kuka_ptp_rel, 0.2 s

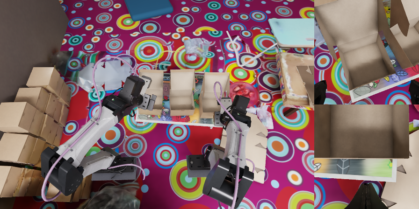R joints -26 52 30 -43 -11 -22, 200 -295 99, 45 -2 -89, -3 -100 1, 0. L joints -33 64 53 -37 -5 -6, 273 69 215, 60 -29 -74, -43 -90 0, 89. Camera -138 8 919, 46 0 -89, -3 -100 -2

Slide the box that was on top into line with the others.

R: PTP_REL {A1 2.77, A2 1.81, A3 -3.64, A4 5.62, A5 1.04, A6 2.38}
L: GRIP(89.6)
